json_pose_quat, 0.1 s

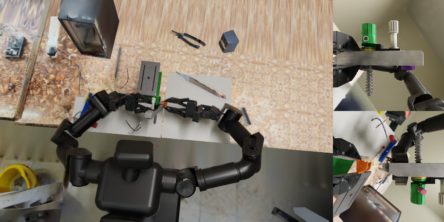R 391 -95 147, 13 98 -17, 82 -1 57, 28. L 342 -58 227, -13 -98 16, -82 2 -57, 26. Camera -20 -146 1445, 28 3 -96, 13 -99 0
{"right": {"position": [0.391, -0.095, 0.147], "rotation": [0.257, -0.398, -0.653, -0.591], "gripper": 0.028}, "left": {"position": [0.342, -0.058, 0.227], "rotation": [0.394, 0.261, -0.594, 0.651], "gripper": 0.026}}

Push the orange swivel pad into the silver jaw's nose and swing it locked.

{"right": {"position": [0.388, -0.095, 0.149], "rotation": [0.257, -0.399, -0.653, -0.590], "gripper": 0.000}, "left": {"position": [0.340, -0.058, 0.227], "rotation": [0.395, 0.259, -0.595, 0.651], "gripper": 0.000}}
